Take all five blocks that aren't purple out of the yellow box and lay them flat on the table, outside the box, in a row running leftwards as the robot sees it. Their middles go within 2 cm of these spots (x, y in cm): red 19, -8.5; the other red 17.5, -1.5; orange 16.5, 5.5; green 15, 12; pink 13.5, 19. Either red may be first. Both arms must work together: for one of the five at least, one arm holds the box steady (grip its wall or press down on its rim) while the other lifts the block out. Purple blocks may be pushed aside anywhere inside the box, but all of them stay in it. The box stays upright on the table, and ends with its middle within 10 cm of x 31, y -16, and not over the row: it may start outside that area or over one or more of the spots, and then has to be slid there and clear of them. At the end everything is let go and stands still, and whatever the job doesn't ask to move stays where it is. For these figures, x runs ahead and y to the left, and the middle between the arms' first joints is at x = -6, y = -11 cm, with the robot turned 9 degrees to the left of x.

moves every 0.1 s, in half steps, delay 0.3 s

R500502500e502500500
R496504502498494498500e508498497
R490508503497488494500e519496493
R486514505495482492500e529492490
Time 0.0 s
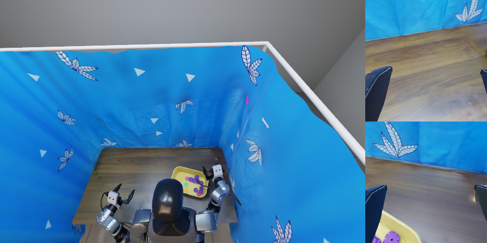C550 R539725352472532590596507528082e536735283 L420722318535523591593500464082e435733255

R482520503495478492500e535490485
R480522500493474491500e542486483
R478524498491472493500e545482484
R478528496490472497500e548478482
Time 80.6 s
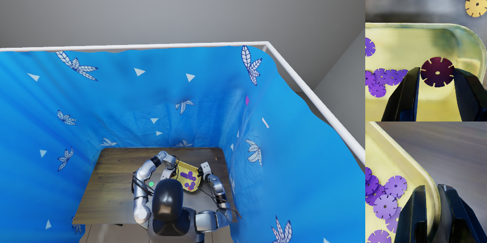C550 R524754355456563564589519542011e552726284 L477745342496599490409501542030e448689324

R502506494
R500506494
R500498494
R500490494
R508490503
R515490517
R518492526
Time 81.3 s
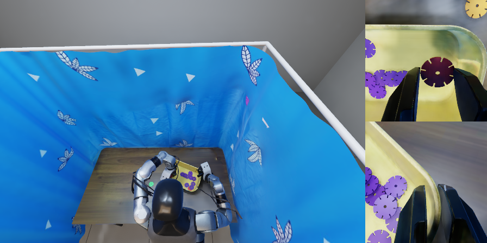C550 R524754355456564564589519542011e552726284 L477745342496599490409501542030e448689324

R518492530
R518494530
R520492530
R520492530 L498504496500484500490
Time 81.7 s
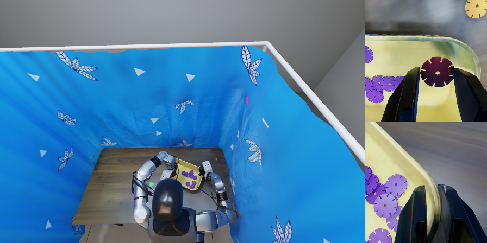C550 R527754357457565562589519541011e553724287 L477745342496599490409501542030e448689324

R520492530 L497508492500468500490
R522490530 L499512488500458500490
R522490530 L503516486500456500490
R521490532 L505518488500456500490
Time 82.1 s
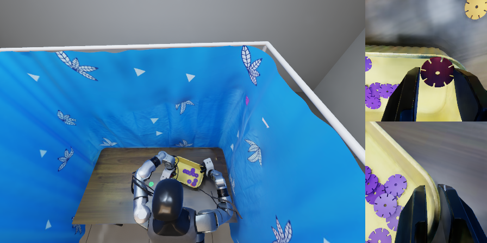C550 R529754361456565562589520541011e554722290 L476745342497599490407501536030e447689324

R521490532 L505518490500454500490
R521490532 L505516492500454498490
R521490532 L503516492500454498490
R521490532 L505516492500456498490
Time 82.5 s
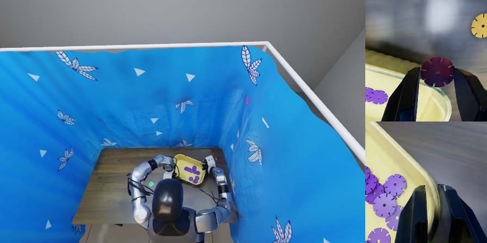C550 R533754366456565562589520541011e554720294 L476748340499599489401500510030e442689323

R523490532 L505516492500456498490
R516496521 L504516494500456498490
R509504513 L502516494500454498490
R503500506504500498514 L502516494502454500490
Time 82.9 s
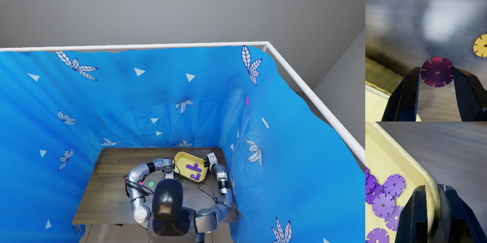C550 R536754371456565562589520541010e553718298 L476751339502599489402500482030e438689322

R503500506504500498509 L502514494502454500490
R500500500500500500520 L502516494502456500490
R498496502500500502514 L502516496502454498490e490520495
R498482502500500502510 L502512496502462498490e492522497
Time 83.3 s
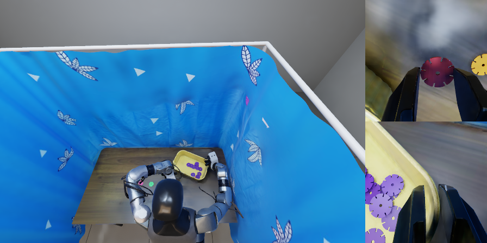C550 R538755373457564563589519541016e553717300 L476754337504599490410500456030e436690321

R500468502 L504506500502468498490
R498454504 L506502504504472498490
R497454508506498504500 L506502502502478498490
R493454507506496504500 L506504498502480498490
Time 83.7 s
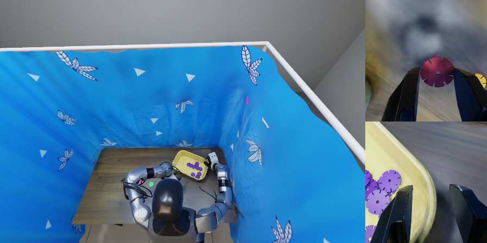C550 R539756372458566562590519540034e553717300 L475757336506599490424498435030e435693321

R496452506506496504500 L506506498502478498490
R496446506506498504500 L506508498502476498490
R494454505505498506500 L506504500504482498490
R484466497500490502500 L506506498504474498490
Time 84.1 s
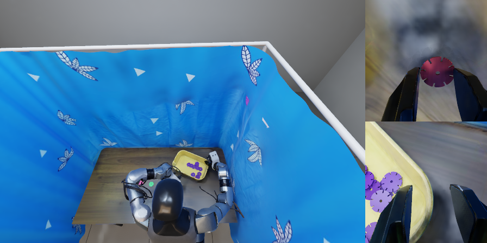C550 R540751372459567562590518540034e554715300 L475758336507599492435498424030e435694321

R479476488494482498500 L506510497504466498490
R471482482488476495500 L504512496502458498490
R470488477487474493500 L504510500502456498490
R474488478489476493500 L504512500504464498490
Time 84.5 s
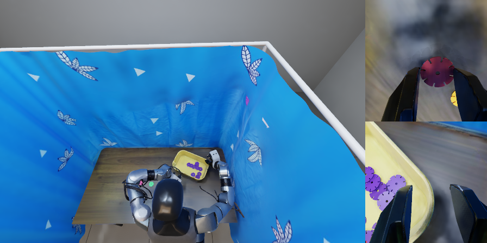C550 R540747371458567561589518542034e555713300 L475760335508599493448499415030e435696321

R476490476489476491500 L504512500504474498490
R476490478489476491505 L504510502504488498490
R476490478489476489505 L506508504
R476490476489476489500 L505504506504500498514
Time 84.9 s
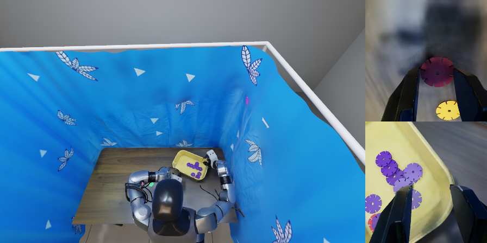C550 R535747367453574548583519552034e556710302 L476764334509599495470498405030e436700320

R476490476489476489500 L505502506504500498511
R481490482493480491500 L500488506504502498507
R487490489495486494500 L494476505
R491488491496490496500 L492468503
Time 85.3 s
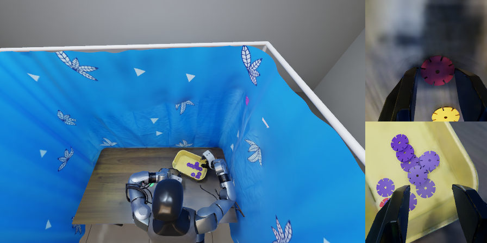C550 R531747363453581535576518562038e556707304 L476765333509599496474498404037e436702320

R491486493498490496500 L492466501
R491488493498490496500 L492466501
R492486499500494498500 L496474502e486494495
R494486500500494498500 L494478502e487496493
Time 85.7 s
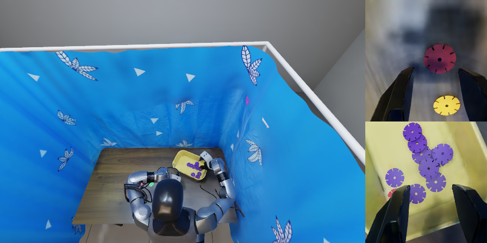C550 R529747359454584527572518567038e556705305 L474762334509600497474500403040e434700320

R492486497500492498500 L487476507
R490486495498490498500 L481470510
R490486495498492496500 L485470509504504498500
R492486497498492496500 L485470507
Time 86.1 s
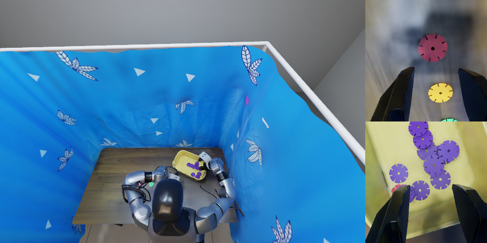C550 R528747358455586524569517570038e555704306 L471758334509599495474498403040e431698319

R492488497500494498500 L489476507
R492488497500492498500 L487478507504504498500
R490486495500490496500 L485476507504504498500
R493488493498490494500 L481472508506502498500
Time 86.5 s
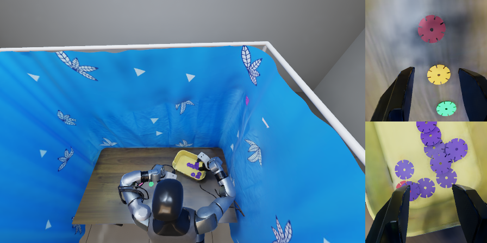C550 R527747356456588519566517573038e555703307 L467754334510599495475498403040e428694317

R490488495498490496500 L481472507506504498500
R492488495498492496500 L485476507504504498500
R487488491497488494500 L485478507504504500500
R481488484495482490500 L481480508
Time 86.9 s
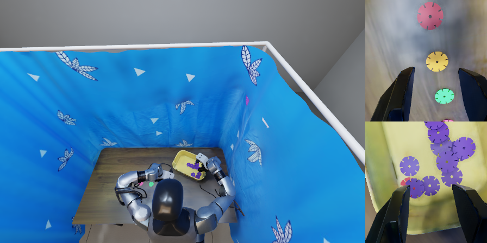C550 R525747355458590515563517576038e555702307 L464750335510599495475498403040e425691315

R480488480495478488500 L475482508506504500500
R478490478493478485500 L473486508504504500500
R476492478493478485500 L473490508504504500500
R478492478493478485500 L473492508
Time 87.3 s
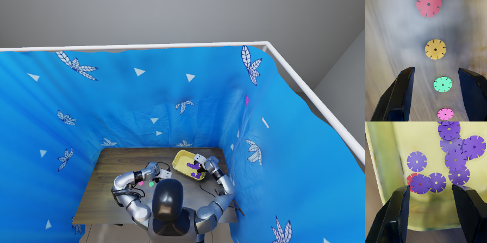C550 R524747352462592509557516580038e554701309 L460747335510599495475498403040e422689312

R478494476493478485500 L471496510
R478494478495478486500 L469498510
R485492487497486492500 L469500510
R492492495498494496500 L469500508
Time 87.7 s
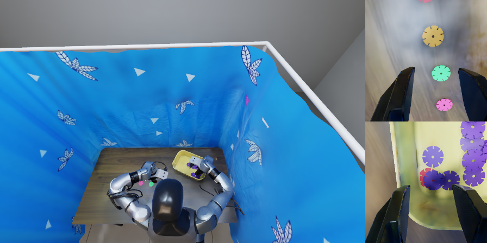C550 R520747348471596500547515587038e552698311 L455745335511599495474498403040e419688308

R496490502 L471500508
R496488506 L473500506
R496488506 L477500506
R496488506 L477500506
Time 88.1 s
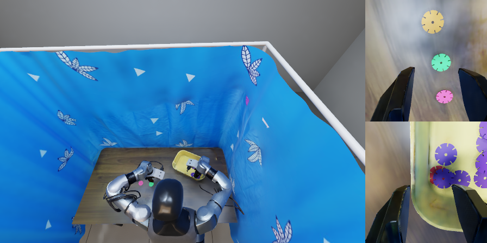C550 R518748345477597494541515590038e550697313 L450745336511599496474499403040e416687305

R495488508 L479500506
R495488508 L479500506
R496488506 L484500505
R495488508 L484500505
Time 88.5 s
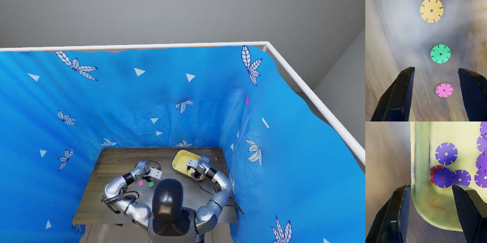C550 R518748344477597494541515590038e550697313 L446745336511599496474499404040e415687303

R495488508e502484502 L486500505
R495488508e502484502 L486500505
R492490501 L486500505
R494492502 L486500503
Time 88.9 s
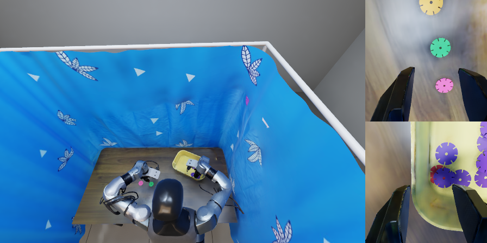C550 R519748345478597495541514590038e550697313 L444745337512599496474499404040e414687302

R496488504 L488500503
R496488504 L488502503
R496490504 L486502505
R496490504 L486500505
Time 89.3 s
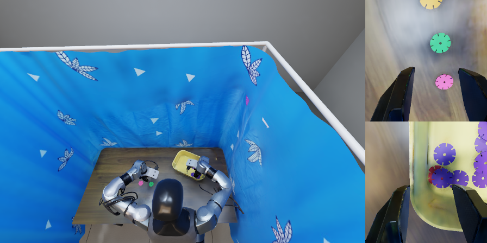C550 R518748345478597495541514590038e550696313 L442745337512599496474499404040e414687301

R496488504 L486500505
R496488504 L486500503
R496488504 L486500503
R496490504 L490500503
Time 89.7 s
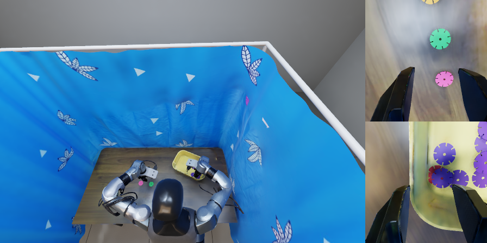C550 R518748345478597495541514590038e550696313 L440745337512599496473500404040e413687300

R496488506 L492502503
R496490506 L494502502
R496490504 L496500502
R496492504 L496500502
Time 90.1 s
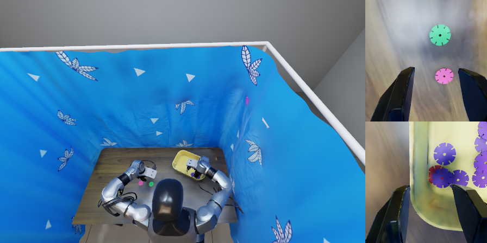C550 R518747345478597495541514590038e550696313 L439745337512599496473500404040e413686300

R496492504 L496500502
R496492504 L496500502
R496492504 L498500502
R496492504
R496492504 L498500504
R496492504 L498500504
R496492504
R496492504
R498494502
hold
